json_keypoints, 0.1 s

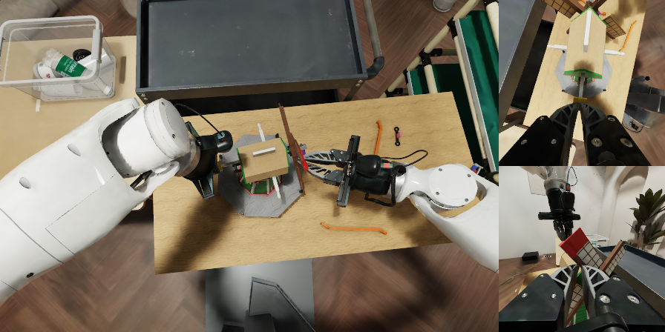R 455 -102 275, 29 94 -19, 95 -30 1, 2. L 457 94 267, 8 -25 -97, -95 -31 0, 1. Camera 308 22 861, 24 -1 -97, -4 -100 0
{"right": {"points": [419.4, -214.5, 298.8, 444.1, -98.9, 275.3, 465.4, -105.5, 275.5]}, "left": {"points": [447.8, 123.1, 382.6, 447.0, 90.4, 266.6, 467.1, 96.8, 266.6]}}

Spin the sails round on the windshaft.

{"right": {"points": [429.5, -210.4, 307.2, 454.3, -94.9, 283.6, 475.2, -101.4, 283.9]}, "left": {"points": [447.9, 123.1, 382.6, 446.7, 90.3, 266.7, 467.5, 97.0, 266.6]}}
